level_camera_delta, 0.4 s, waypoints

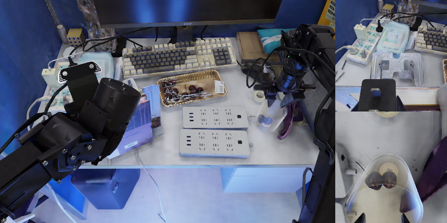R 320 613 448, 0 100 -3, 100 0 -1, 36. L -167 428 326, -33 48 81, 93 1 38, 28. Camera 718, -1 82 57, 100 1 0

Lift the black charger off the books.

R500484500501500499501 L498497500502499500472
